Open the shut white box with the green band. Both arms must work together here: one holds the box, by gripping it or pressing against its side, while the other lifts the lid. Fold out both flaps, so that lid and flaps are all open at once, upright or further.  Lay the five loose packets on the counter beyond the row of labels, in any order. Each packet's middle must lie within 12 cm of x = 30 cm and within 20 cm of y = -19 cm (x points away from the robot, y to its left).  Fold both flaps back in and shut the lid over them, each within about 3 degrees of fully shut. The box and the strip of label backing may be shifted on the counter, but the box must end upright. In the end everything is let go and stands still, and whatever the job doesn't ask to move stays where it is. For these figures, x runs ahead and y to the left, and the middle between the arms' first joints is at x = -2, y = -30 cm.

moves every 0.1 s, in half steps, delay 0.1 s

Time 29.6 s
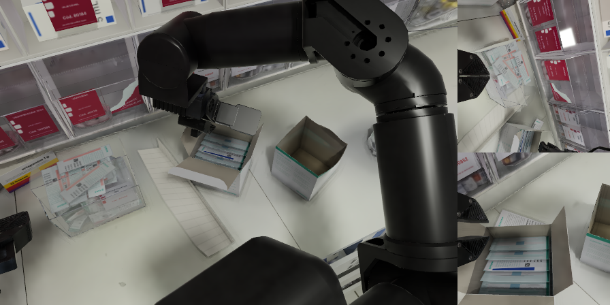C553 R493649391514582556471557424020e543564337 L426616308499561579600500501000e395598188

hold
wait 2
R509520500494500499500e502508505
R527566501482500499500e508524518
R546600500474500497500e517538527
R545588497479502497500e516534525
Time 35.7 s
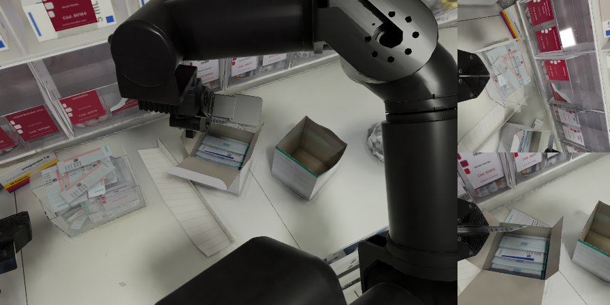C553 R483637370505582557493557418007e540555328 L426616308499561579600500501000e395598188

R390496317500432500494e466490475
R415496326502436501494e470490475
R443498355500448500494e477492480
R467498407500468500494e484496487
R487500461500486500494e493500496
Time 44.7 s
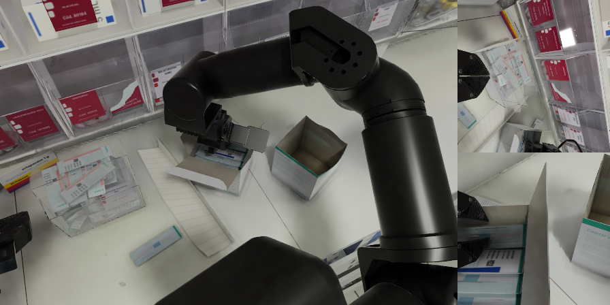C553 R502675398519582555472558423020e545577344 L426616308499561579600500501000e395598188

R494462469484500505500
R481444447471500511500
R481454469484500509500
R489480494
hold
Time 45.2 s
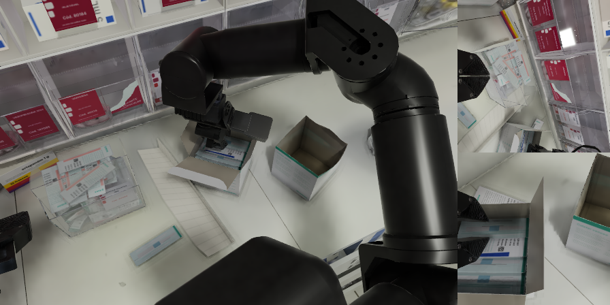C553 R500667390515589543470546416020e546573343 L426616308499561579600500501000e395598188

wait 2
R501510503
R502518505
R502524505
R502524505
R503524506
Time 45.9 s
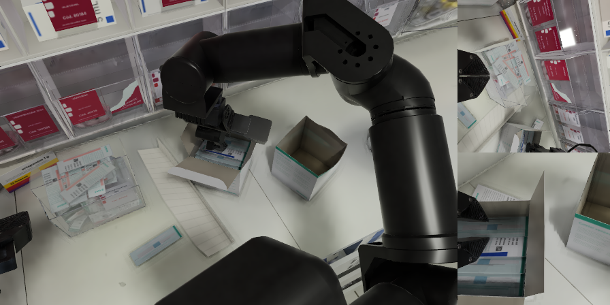C553 R500670391515589544471546416020e546575343 L426616308499561579600500501000e395598188

R503526506
R505526507
R504524509e495506502
R505524507e493504501
R503522506
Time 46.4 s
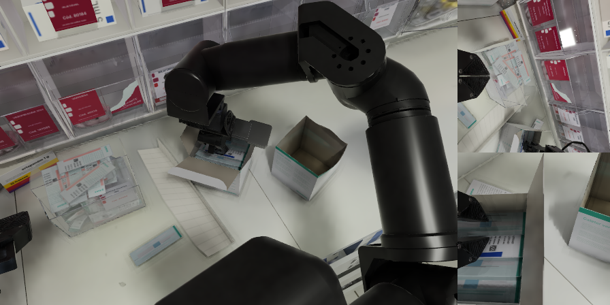C553 R501675394515589544470546417020e546577344 L426616308499561579600500501000e395598188

R504518500
R504508502
R504506502
R504506505
R504498505504500497500
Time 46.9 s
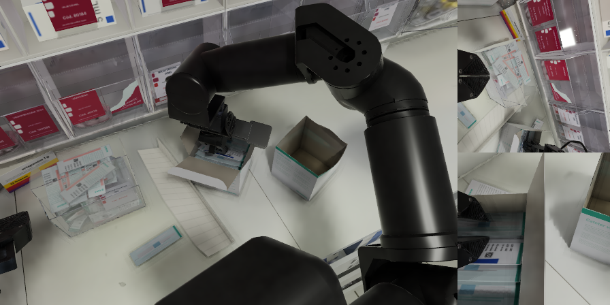C553 R501677394515589544471546416020e545577344 L426616308499561579600500501000e395598188

R506492506509500496500
R505486507515500494500
R502482508517500493500
R502480508515500494500
R503480506508500498500
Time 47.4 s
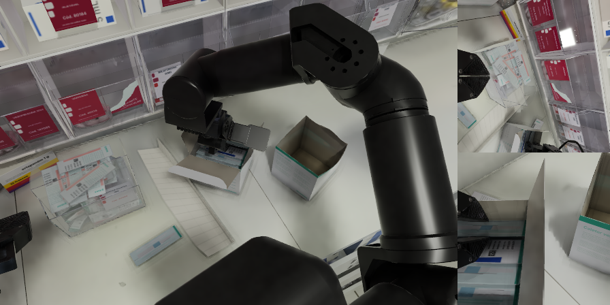C553 R502674396519583553473556422020e544576344 L426616308499561579600500501000e395598188

R503494506
R502508505
R503516506
R503520506
R503512506
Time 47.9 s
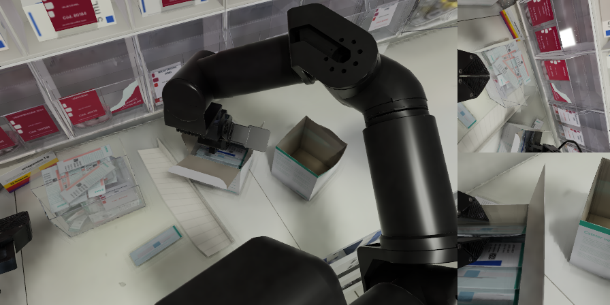C553 R502674397519582555473558423020e544576343 L426616308499561579600500501000e395598188

R504506502
R502502501500500500480
R502502501500500500480
R502502501500500500487
R502502501500500500494
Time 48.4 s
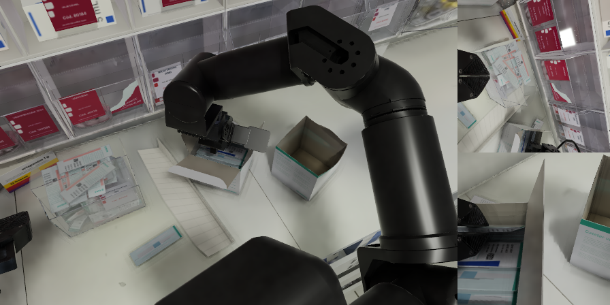C553 R503675397519582554473558423007e544576344 L426616308499561579600500501000e395598188

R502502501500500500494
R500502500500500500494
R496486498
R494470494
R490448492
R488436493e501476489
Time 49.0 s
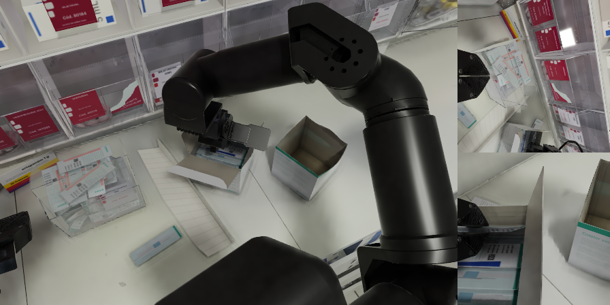C553 R503671396520582554473557422007e544574342 L426616308499561579600500501000e395598188

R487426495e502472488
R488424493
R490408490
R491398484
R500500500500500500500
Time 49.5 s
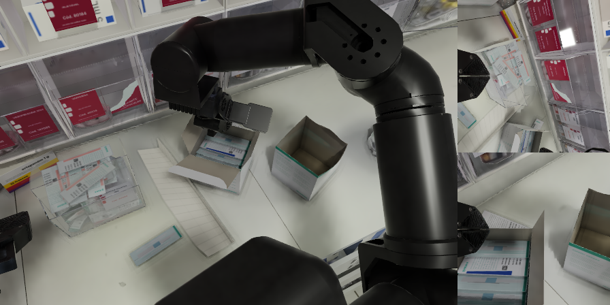C553 R502651393520582554473557422000e545567339 L426616308499561579600500501000e395598188

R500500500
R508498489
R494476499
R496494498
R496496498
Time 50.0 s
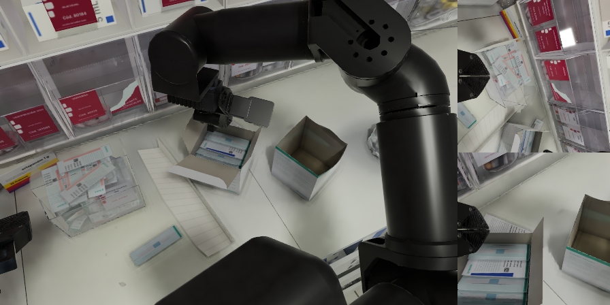C553 R502652393520582553473557422000e545565338 L426616308499561579600500501000e395598188

R496496498
R495508497497500501520
R495520497494500503520
R497518496496500503518
R497516496496500503507
R495518497496500503500
R496518498495500502500e494500499
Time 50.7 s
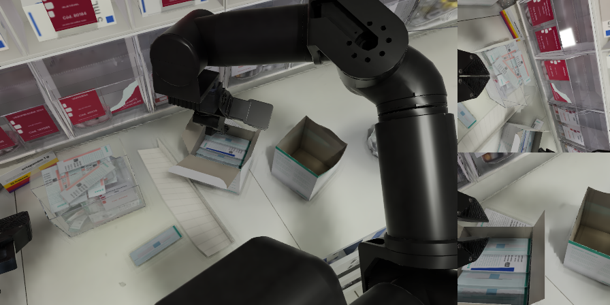C553 R501656393518584550472554420020e545567339 L426616308499561579600500501000e395598188

R496516498e495498497
R499512502499500502500
R498514499496500503500
R499516497
R496512498
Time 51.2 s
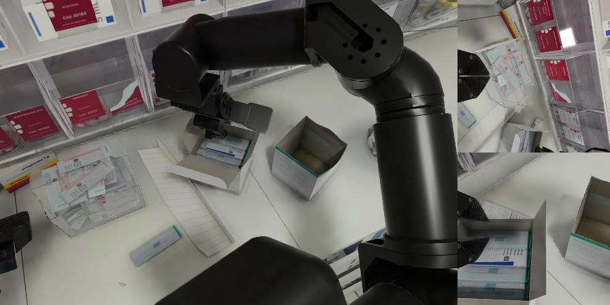C553 R500659392517586548471551419020e545568340 L426616308499561579600500501000e395598188

R496512498497500501500
R496510498
R496508498497500501500e496496495
R498508499e496494495
R501506503499500502500
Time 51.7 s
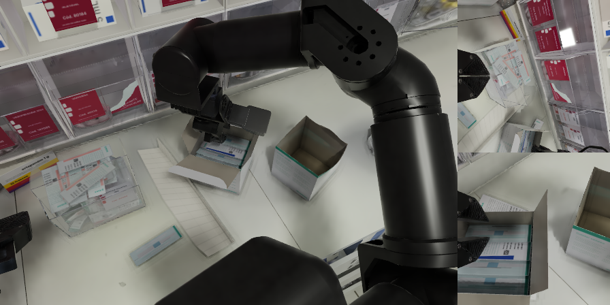C553 R500662392516587546471549418020e544569340 L426616308499561579600500501000e395598188

R500506500
R500504500
R496506498
R496506498
R498506499497500501500
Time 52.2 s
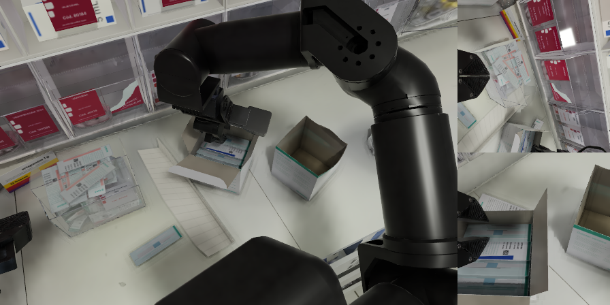C553 R500663392516588545470548417020e544569340 L426616308499561579600500501000e395598188

R498506499
R498506499
R498506499
R498504499
R498506499499500502500
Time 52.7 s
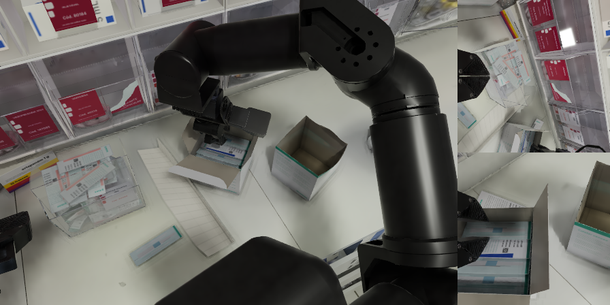C553 R500664392516588544470547417020e544569340 L426616308499561579600500501000e395598188

R498506499
R498506499e495496497
R496504498
hold
hold
